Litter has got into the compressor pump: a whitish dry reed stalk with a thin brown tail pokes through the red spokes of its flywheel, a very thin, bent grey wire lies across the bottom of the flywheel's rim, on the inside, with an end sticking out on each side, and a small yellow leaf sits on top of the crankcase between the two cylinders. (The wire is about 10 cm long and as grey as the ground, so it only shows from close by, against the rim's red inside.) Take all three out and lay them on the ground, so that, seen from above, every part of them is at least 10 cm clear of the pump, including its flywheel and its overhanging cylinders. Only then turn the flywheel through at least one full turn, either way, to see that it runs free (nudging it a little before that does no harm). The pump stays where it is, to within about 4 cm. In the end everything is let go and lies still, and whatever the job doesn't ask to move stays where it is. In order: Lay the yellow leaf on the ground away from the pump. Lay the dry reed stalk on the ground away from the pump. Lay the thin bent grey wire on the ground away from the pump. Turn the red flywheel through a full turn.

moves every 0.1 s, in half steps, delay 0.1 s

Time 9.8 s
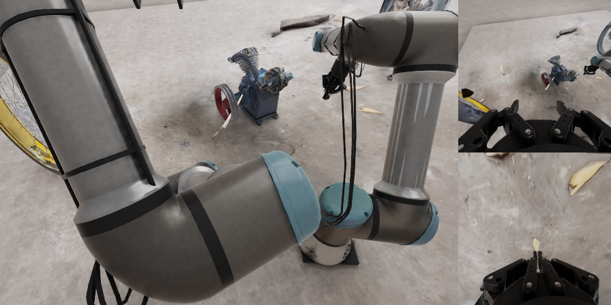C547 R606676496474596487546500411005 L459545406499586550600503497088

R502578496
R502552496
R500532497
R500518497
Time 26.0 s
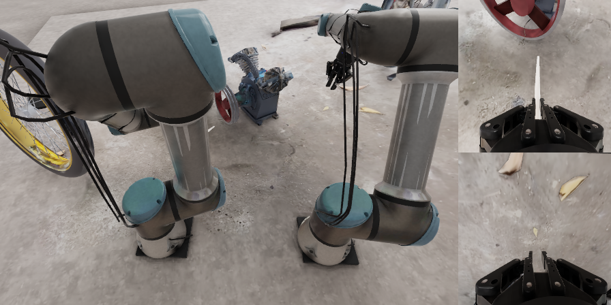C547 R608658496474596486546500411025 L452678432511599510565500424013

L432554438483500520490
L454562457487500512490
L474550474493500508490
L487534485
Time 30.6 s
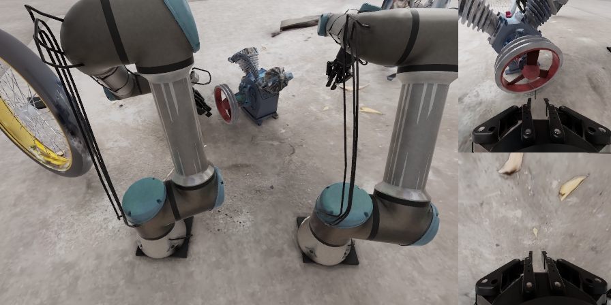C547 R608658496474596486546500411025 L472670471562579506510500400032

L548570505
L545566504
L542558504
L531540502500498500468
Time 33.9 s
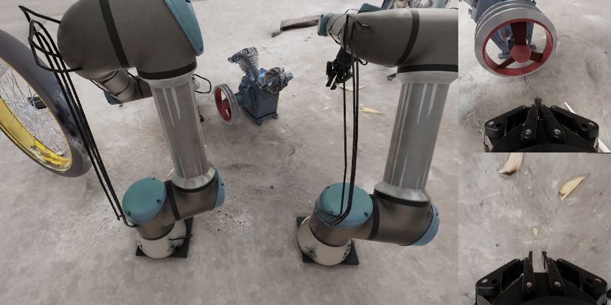C547 R608658496474596486546500411025 L463673463544590505511500401001

L495500496
hold
hold
hold
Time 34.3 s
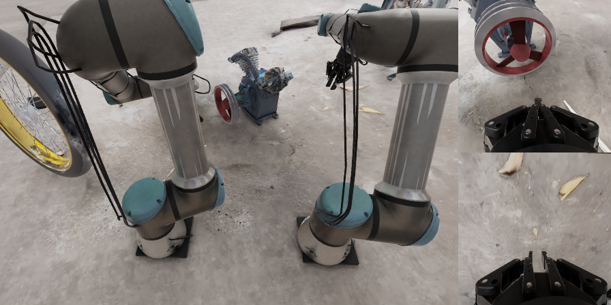C547 R608658496474596486546500411025 L462673462544590505511500401001

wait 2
L491502519498476501499
L480504537498450504499
L470506554496426505500
L463510564496412505500
L459510569496402505499
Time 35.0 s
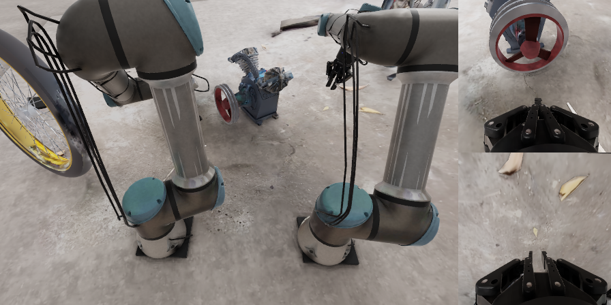C547 R608658496474596486546500411025 L460674467541591513531499405001

L457510571496400505499
L455512570498398504500
L455514570500398503500
L445522567506398498500
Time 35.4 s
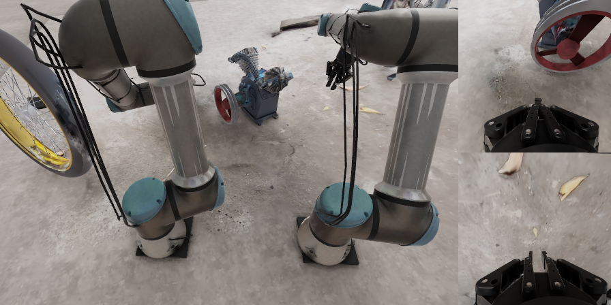C547 R608658496474596486546500411025 L454675475530592526567499426001

L440528564511398495500
L435538557517404493500
L432544549520410490500
L447550536517432493499
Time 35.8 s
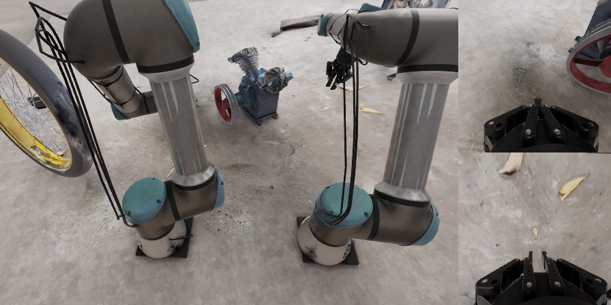C547 R608658496474596486546500411025 L447679482517590541591501459001

L460556524514452495499
L478544514508472497500
L488532507503486498500
L495518504502492499499
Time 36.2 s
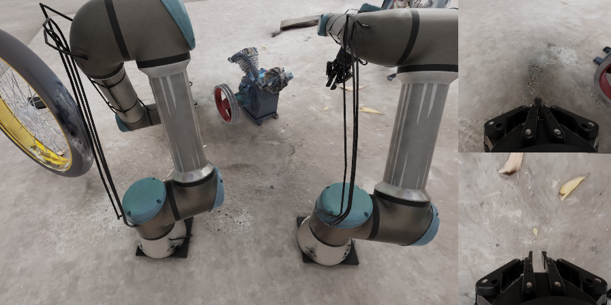C547 R608658496474596486546500411025 L442685485511587548597500478001

L497510502
L498506501
hold
hold
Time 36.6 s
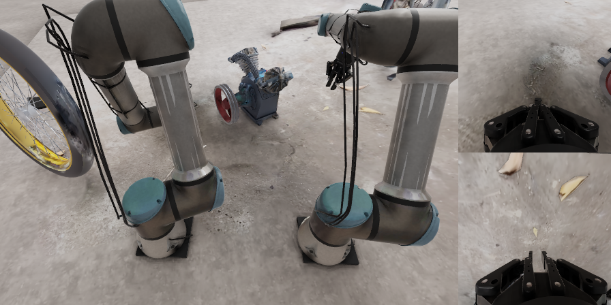C547 R608658496474596486546500411025 L442686485510587548598500479001

hold
hold
hold
hold
L500494500500502500520
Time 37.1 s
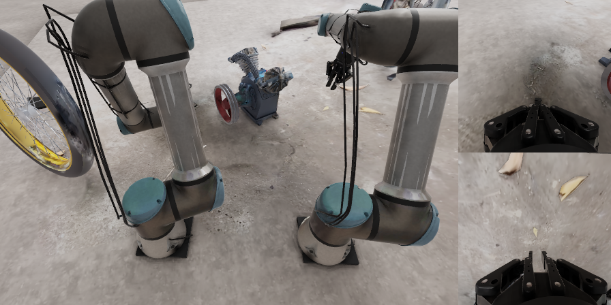C547 R608658496474596486546500411025 L442686486510587548598500480001

L500490500500502500520
L500486500500502500520
L501484502500500500520
L501468502500500500508
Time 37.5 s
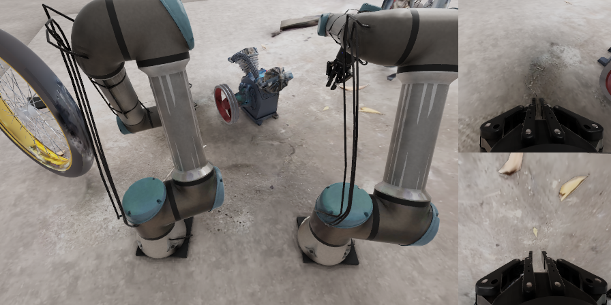C547 R608658496474596486546500411025 L442685485510587548598500479021

L501452502
L529442489506516498480
L557438476509532496480
L595442458514556492480
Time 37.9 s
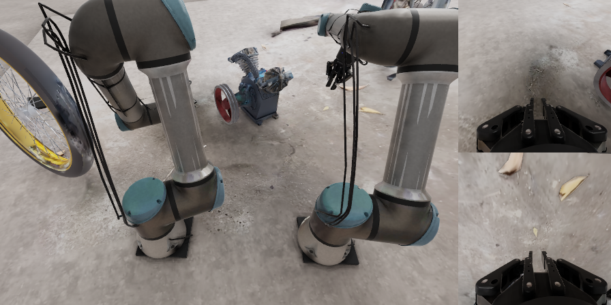C547 R608658496474596486546500411025 L444680485512587549597500476021

L626452443517572490490
L644458437521582487492
L654464433524588485500
L648472442529582482500
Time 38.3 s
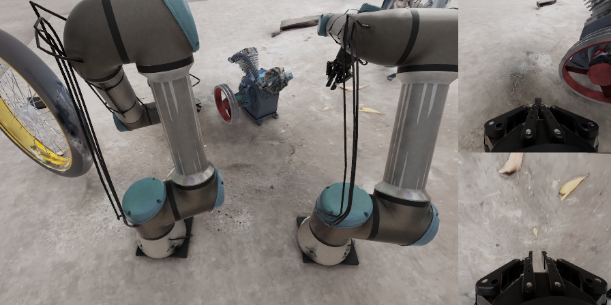C547 R608658496474596486546500411025 L459675478530582548586499449000

L641476449529578479500
L619482463528564477500
L600486471525554477500
L575492480517540480500
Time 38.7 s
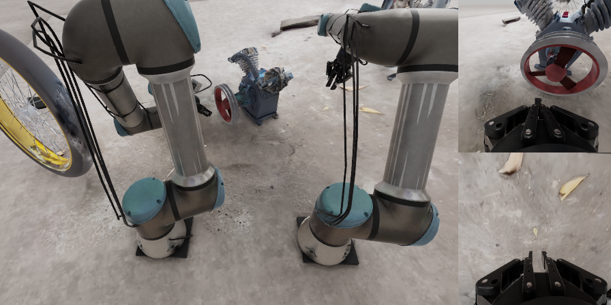C547 R608658496474596486546500411025 L475672473552573544566500425000

L555494487514530485500
L534496492507518490500
L519498496505510494500
L510498497502506496500
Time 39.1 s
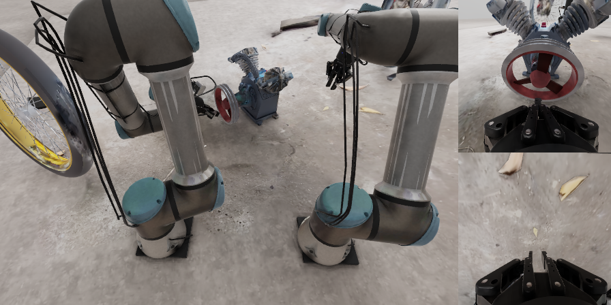C547 R608658496474596486546500411025 L481671471561568542556500417000

L504500499
hold
hold
hold
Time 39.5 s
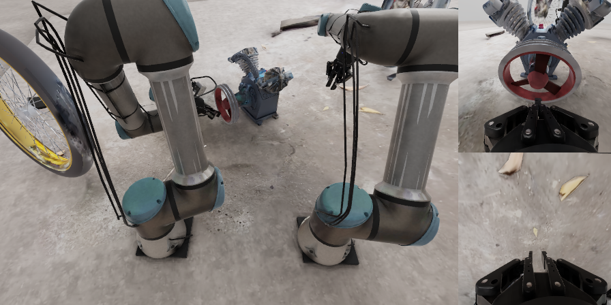C547 R608658496474596486546500411025 L482671471562567541555500417000

hold
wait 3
L510510507507498490500
L519522516516498478500
L534526522520498473500
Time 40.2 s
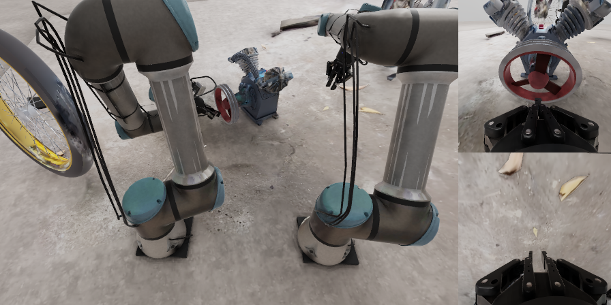C547 R608658496474596486546500411025 L482672472563565542555500417000

L545526524520498470500
L554518523515500477500
L561512520511500482500
L556504506507500490500
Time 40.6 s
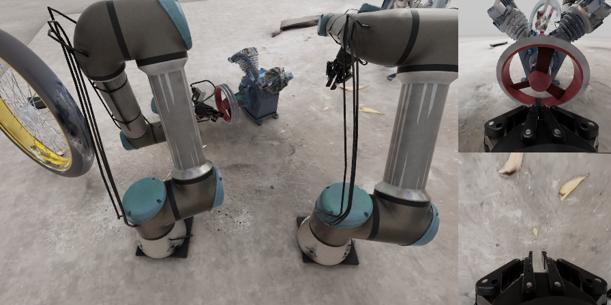C547 R608658496474596486546500411025 L487675475570554547556500417000

L548498495505500494500
L537494483
L530490476
L521492477
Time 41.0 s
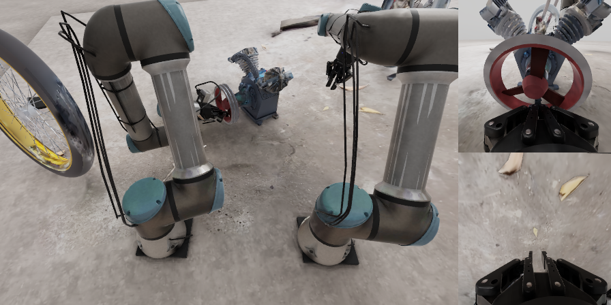C547 R608658496474596486546500411025 L493675474571551548556500417000

L513494483
L507496490
L505496494
L505498496
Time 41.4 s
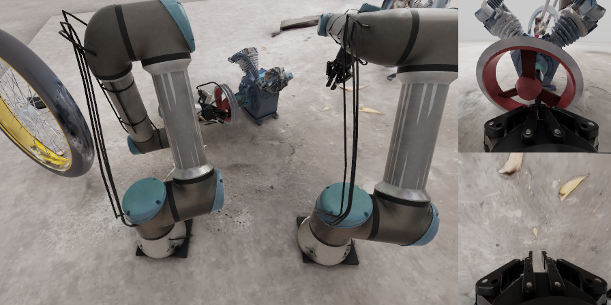C547 R608658496474596486546500411025 L494674473571551549556500417000

L503498498
L503498498
hold
L505498494
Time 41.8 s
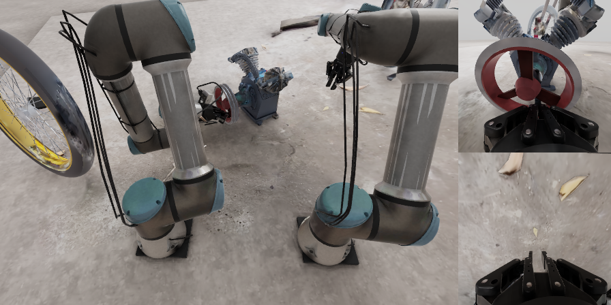C547 R608658496474596486546500411025 L494674472571551549556500417000

L507496490
L511490482
L515484477500502497500
L516472474
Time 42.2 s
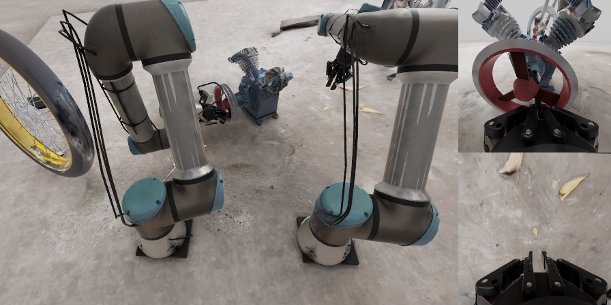C547 R608658496474596486546500411025 L495673471571551549556500417000

L516464471502502496500
L516454474504500495500
L514448478504500495500
L511444485502500493500
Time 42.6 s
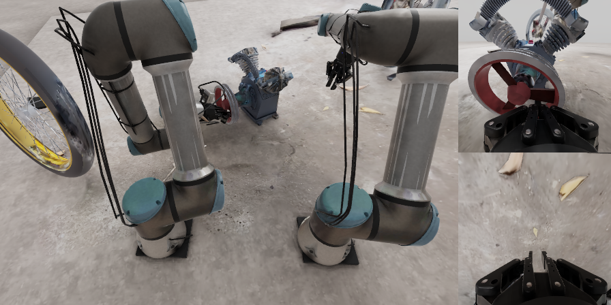C547 R608658496474596486546500411025 L497669468572549549556500417000

L506440491504500495500
L502440499502500493499
L498440507504500492500
L492442516504500495499
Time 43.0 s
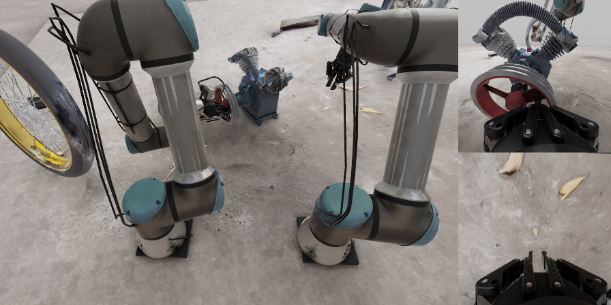C547 R608658496474596486546500411025 L498662466573547549556500417001

L488444521504500495500
L484446532504500495500
L480450537504500495500
L477456544504500495500
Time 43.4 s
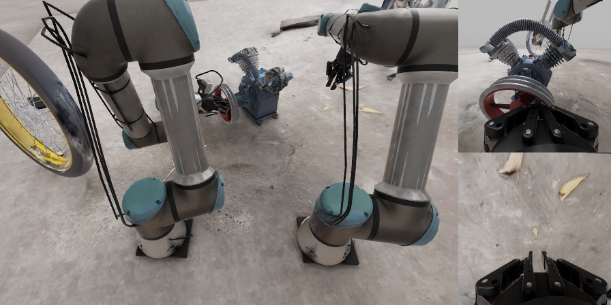C547 R608658496474596486546500411025 L497656469574545550556499417000

L475462548
L473472552
L470480554
L468490555
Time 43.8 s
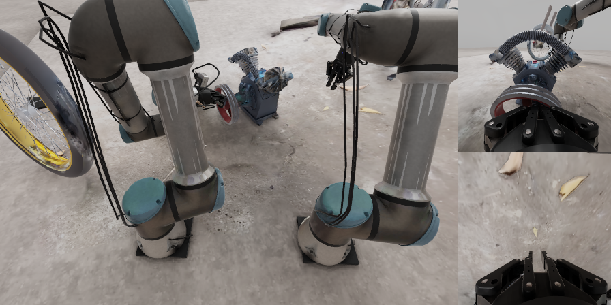C547 R608658496474596486546500411025 L495652474575543550555499417000

L468498558
L500500500
L500500500
L509500481
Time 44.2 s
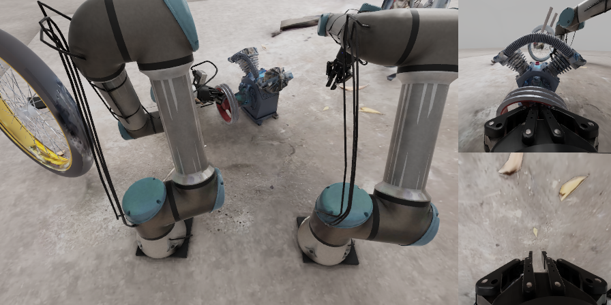C547 R608658496474596486546500411025 L493651476575543550555500417000

L509500479
L507500485
L503500490
L502498496
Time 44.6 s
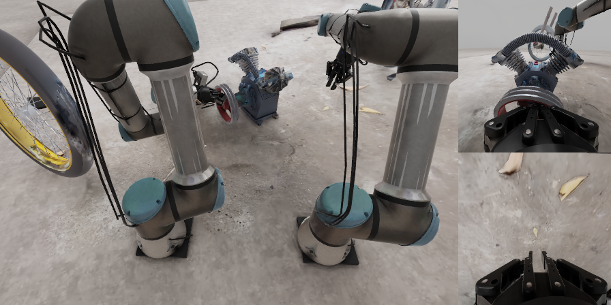C547 R608658496474596486546500411025 L494651474575543550556500417000

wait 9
L497502502
L494504505
L491504509
L489504513
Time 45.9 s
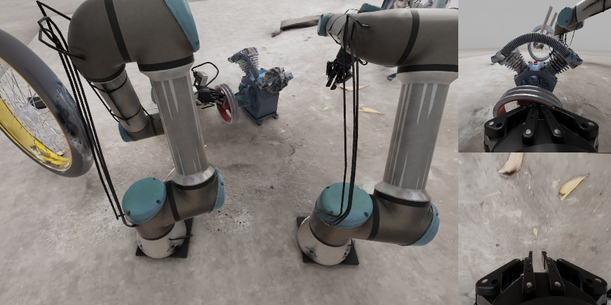C547 R608658496474596486546500411025 L495651473575543550556500417000

L489504513
L491504511
L493502508
L494502505
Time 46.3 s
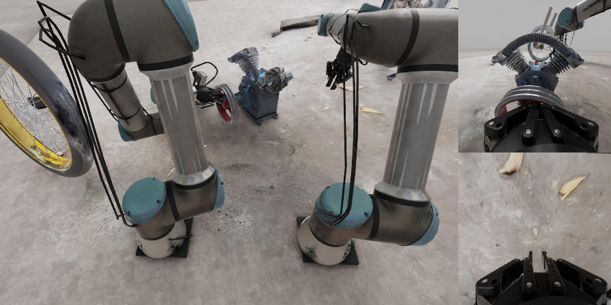C547 R608658496474596486546500411025 L494651475575543550555500417000

L495502504
L495502504
L495502504
L497502502
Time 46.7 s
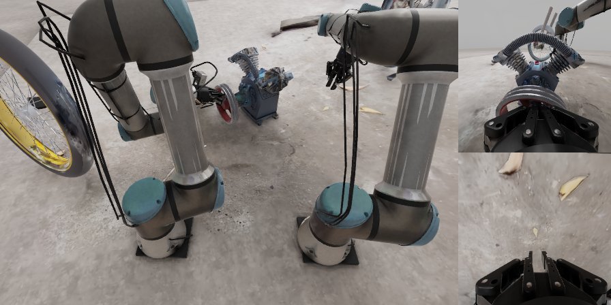C547 R608658496474596486546500411025 L493651475575543550556500417000

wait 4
L500498503502500499500
L498496507
L493496515
L491496521
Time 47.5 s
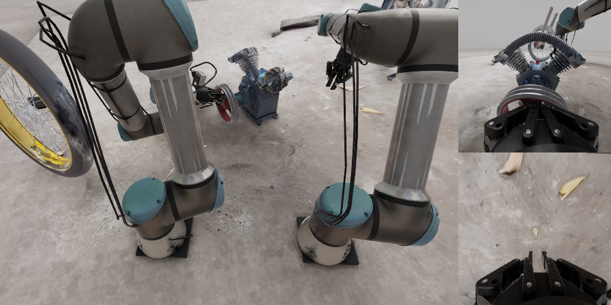C547 R608658496474596486546500411025 L493652476575542550556500417000

L486498528
L484500532
L482506536
L480510537
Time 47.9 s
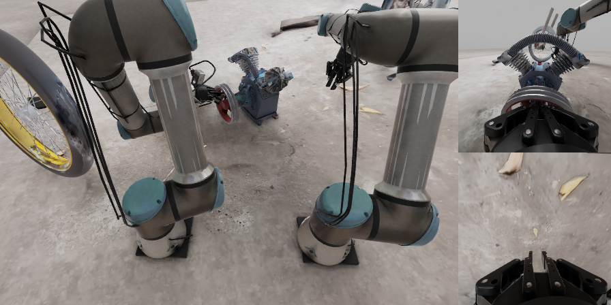C547 R608658496474596486546500411025 L491651479576542550556500417000

L482514536
L480518534500500503500
L481524531
L482526530
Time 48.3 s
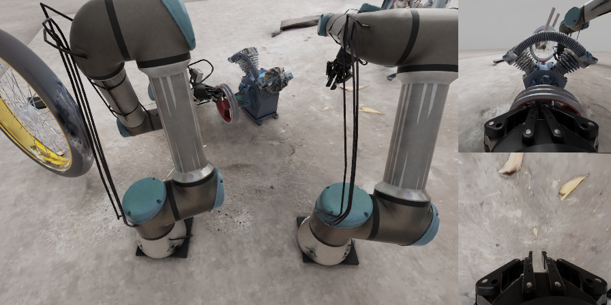C547 R608658496474596486546500411025 L489653483575542550555500417000

L483532527498500504500
L486534525
L488538521496500505500
L489540518496500505500
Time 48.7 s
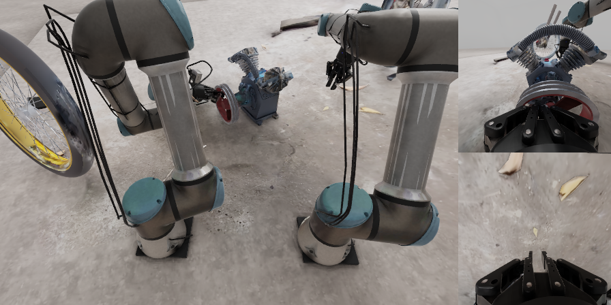C547 R608658496474596486546500411025 L488656486575543550555500417000

L492542513496500505500
L494544509496500505500
L496546505496500505500
L498546501496500505500
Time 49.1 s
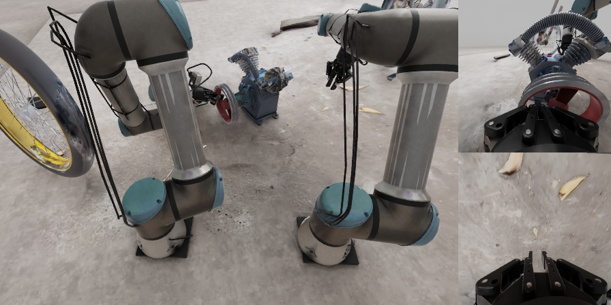C547 R608658496474596486546500411025 L486661488574545549555500417001

L500544497496500505499
L502544493
L506542488496500505500
L508542484
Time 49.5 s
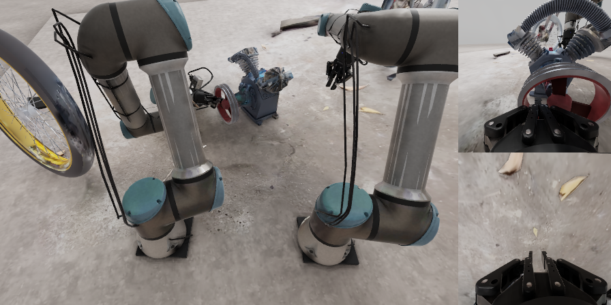C547 R608658496474596486546500411025 L486666488573547549555500417000

L512540479
L514538475498500504500
L516536474
L518532470498500504500
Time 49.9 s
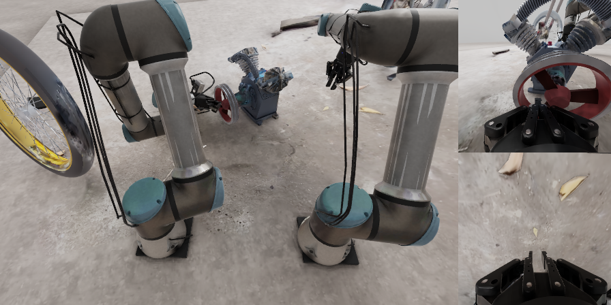C547 R608658496474596486546500411025 L487671486572549549556500417000

L518528467
L520524466
L520520463
L522516462
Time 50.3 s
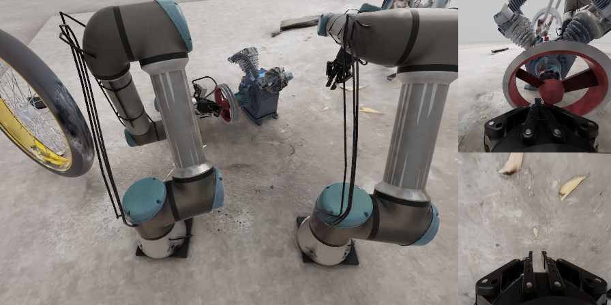C547 R608658496474596486546500411025 L489674482572550549556501417000

L523512461
L525506460
L525502460
L523496461
